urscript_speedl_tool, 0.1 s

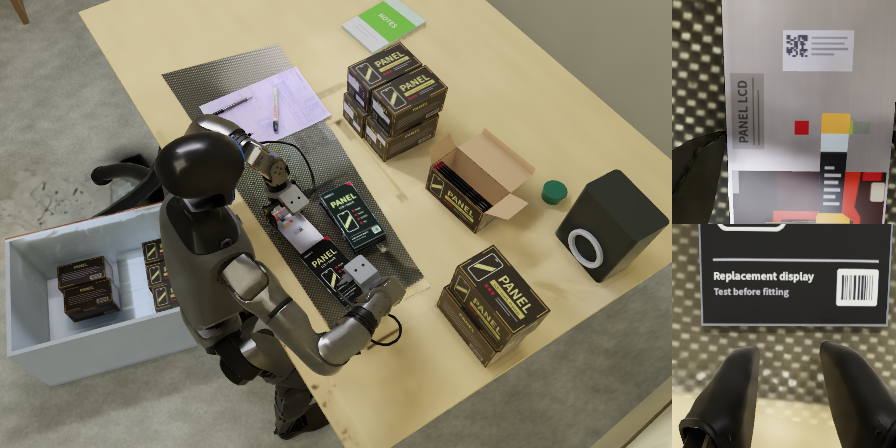R 69 1215 532, -29 90 32, 77 2 64, 27. L -108 1221 749, 19 95 -26, -75 -2 -66, 72. Camera 1239, 1 86 51, 100 -1 0

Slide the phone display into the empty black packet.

speedl(in_tool([0.000, 0.004, 0.000, 0.00, 0.00, 0.00]), a=5) # right
rq_move(172) # right
speedl(in_tool([0.000, 0.000, 0.000, 0.00, 0.00, 0.00]), a=5) # left
rq_move(158) # left
